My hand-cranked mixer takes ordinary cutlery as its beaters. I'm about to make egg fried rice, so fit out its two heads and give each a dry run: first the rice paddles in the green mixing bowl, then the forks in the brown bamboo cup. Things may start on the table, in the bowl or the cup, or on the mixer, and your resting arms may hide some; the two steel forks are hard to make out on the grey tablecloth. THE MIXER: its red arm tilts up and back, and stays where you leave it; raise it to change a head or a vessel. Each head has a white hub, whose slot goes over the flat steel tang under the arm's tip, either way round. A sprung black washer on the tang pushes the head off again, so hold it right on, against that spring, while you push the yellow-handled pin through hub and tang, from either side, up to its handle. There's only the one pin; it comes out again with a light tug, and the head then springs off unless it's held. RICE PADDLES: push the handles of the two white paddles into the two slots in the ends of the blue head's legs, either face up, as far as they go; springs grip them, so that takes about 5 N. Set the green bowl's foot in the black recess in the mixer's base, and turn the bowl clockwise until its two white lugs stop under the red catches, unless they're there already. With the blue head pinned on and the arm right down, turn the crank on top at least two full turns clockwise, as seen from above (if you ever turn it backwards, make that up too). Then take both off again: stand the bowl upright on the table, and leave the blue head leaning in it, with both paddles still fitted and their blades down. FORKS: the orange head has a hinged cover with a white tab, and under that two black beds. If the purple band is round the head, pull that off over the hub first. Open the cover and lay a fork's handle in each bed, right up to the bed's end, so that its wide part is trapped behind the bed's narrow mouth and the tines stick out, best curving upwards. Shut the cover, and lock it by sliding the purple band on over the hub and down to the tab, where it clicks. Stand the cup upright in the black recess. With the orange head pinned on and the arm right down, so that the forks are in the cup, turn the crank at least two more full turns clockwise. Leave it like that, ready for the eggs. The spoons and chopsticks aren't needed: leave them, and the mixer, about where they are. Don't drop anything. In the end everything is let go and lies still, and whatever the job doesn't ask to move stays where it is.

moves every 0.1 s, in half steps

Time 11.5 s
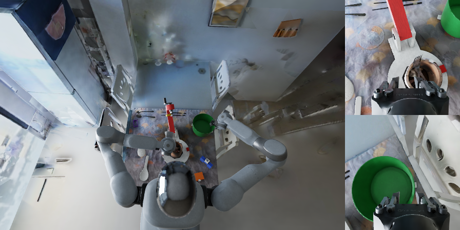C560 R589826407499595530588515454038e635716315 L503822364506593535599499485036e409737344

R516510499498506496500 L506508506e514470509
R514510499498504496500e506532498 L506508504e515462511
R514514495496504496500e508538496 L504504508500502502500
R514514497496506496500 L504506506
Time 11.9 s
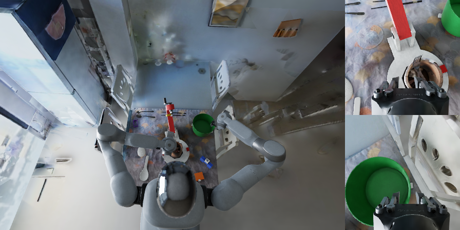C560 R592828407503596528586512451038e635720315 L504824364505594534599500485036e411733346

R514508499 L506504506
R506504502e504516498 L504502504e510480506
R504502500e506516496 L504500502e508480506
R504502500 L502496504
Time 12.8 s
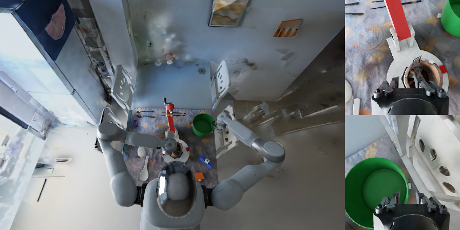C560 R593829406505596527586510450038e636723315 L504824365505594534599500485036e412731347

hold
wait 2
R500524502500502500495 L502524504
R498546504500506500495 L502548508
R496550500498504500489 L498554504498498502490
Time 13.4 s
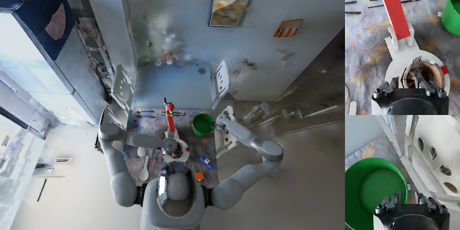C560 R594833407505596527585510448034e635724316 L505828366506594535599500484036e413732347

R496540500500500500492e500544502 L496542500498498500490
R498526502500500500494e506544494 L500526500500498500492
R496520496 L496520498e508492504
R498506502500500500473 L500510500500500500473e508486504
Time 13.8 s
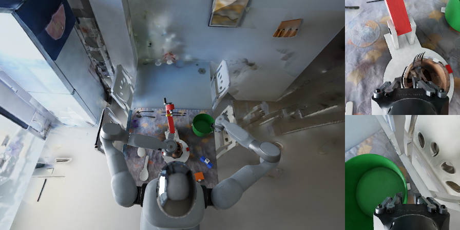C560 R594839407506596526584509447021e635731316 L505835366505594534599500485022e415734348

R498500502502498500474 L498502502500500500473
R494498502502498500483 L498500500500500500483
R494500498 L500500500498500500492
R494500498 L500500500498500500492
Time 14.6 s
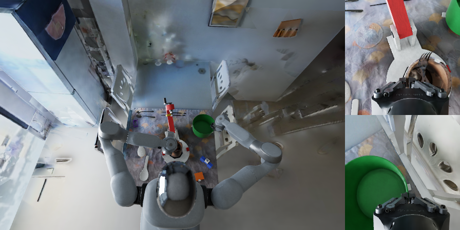C560 R593834406506596526585509448003e636730315 L504827367505594534599500484008e412729346

R484448499504494502497e517512475 L455454524506520500492
R479468487504492502497 L439472523504518504492
R477474481504490502497 L443482529502520504492
R473476477504488502497 L446494536502522502492
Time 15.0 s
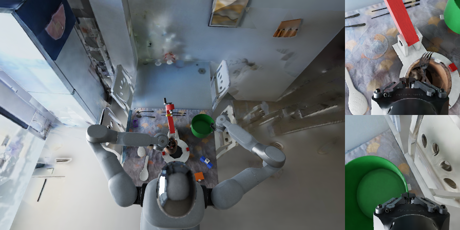C560 R590829402504596528588510454003e639731311 L493822372509593535595503468008e400724339

R471474477504486500497 L436502543502520504492
R479480487504490500497e509510484 L459500530502512502492
R477488485504490500497e509516482 L464498538500512502492
R471496475504486502497 L460498548498518502492
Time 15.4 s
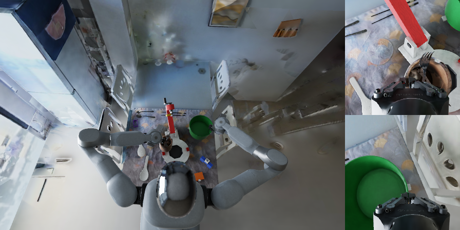C560 R585827398502595530592511462003e640732307 L485822378512594533590504456008e392723332

R462500466504482502497 L443498567500516504492
R475496479504490502497 L464498544500510502492
R475498479502490500498 L468498545500508500492e496470490
R471498477502486500497 L468498555500514498492e508438498
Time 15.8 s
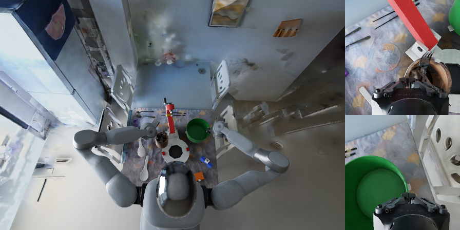C560 R581827393499595532594511469003e642733305 L479823385515594531585504448008e389721328

R463498470502482502498 L451496574500514502492
R477498481502488502497 L464496550500508502492
R477498481502488500497 L468496553500504502492
R471496479504486498497 L475500559498508498492e529454513
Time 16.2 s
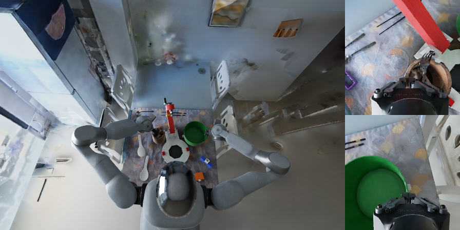C560 R575827388496594533597511480003e642733303 L472823396518594528580503440008e393709329

R459498474502482500497 L461496580502508500492
R473498483502488502497 L468494557
R475496487502490500497 L474496551500504498492e527474513
R471496483502486498497 L478498557498510496492e537470522
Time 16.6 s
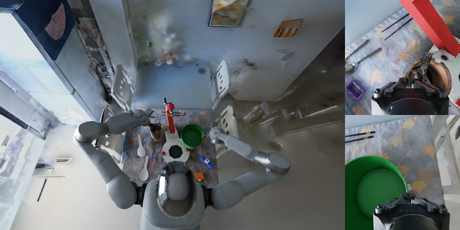C560 R569827384493594533599511489003e642733303 L468824407521594526576501435008e398704332

R461496478502482498498 L462492584500508500492
R471496485502488500498 L471494559
R467496487500486500497 L478520545502502500492
R461494486500482500497 L484546537500506498492e541506532
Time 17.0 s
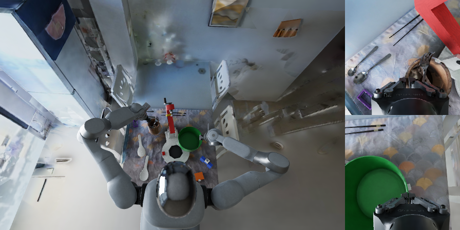C560 R563827380491594532599510500003e642733305 L463826417523594525573500432008e403704336

R457494486502482500497 L482548537e550500534
R455492486502480500497 L485538527
R447492484500476498498 L495538512
R443492486500474498498 L498532502
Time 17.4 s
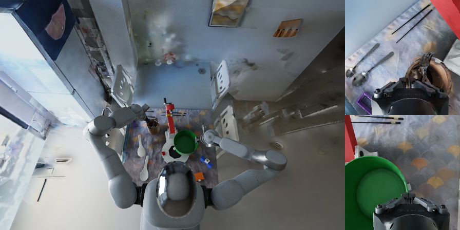C560 R554826376487594530599509515003e640733309 L461835420523594525572500431008e409705341

R444492492500472498498 L500518504e529490513
R448492496498472500497 L502504508500500498524e533480513
R450492500496474500497e474472541 L500500504500500500524
R454494508496476500497e470464545 L494500502500498500521
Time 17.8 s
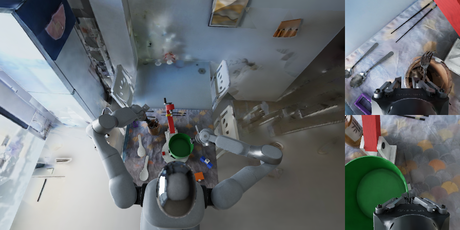C560 R543826374481595524594510534003e635731316 L461836421524594524572500431027e413703342

R454494510498476498498 L498498502500500500507
R466502509498480498498 L498470500e516468495
R472508507498484500497 L496448502e516450489
R480510507498490500497e475466527 L502442506
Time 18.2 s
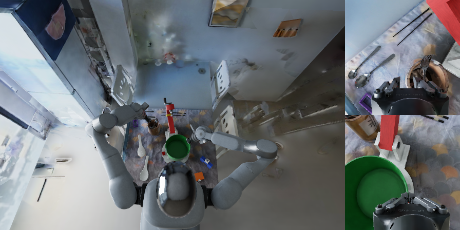C560 R537827374479596519589510545003e631729322 L461831422524594525572500431031e415699342

R490504506e479456521 L502474496
R496502510 L502480494
R498508508502498500497 L500476494e518470495
R496512504e485472515 L500472500e524464495
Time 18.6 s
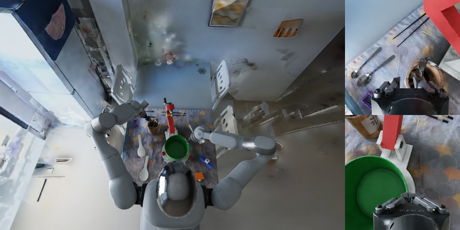C560 R535830374479596518587511548003e628723325 L461824421524594525572500431031e416693340

R498512504e481462517 L500478500
R500504508 L500484498
R500502510 L502486496
R498504506502498500498e481470513 L502488496e522478497
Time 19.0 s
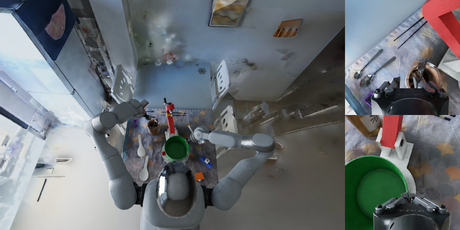C560 R535832374478596518587511548003e625719327 L461821421524594525572500431031e418690339

R496504506e477460515 L502486496e528474499
R500502508 L500486498
R500498508 L498494498
R500496508e492488504
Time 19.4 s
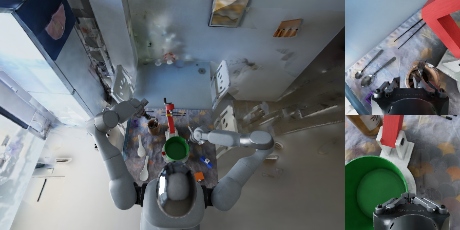C560 R535833374479596518587510549003e623715329 L461819421524594525572500431031e421687339

R498496508e492488504
R498494508
R498496506
R498496506
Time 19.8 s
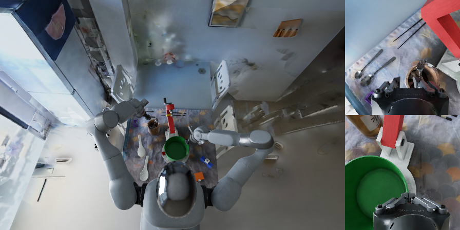C560 R535833374479596518587510549003e622714329 L461819421524594525572500431031e421687339

R500496504
hold
hold
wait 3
R498508500498502502497
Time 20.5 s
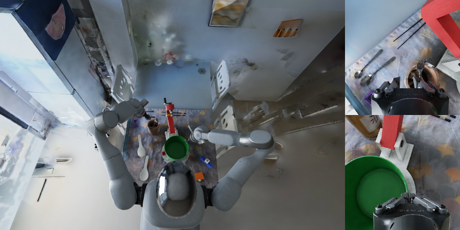C560 R534832375478596518587510549003e622713330 L461819421524594524572500431031e421687339

R498516502498504502497
R500520502e483490513
R502520500e479480513
R504514502
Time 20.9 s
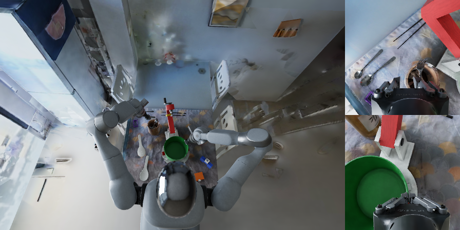C560 R534835375478596518587511547003e619712331 L461819421524594524572500431031e421687339

R504510504
R502510500500502500497
R504512496500504500497e486484509
R506512494500508500497e484482509
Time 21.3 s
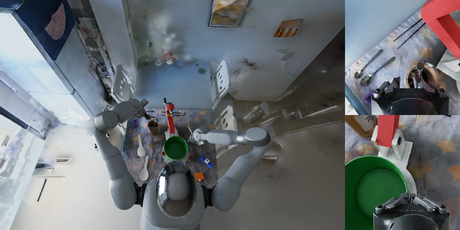C560 R534837375478596519589512545003e618711332 L461819421524594524572500431031e421687339

R506508492500510498497
R505508488500514498497
R505506486500516500497
R505504486500516500497
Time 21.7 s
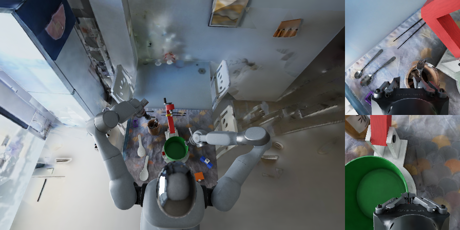C560 R535838374480596521592511537003e617710333 L461819421524594524572500431031e421687339

R505504486498516500497
R504502490498510500497
R502502494
R500502496
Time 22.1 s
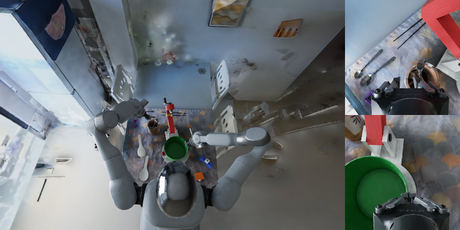C560 R536838372482596522595511530003e618711332 L461819421524594524572500431031e420687338

R500502496
R500502496
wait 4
R504502492500508500497 L508492498508500492500
R505502486500516500497 L516484493515502483500
R505502478500524500497 L517480487517502479500
R507502474500528500497 L519480487517504479500
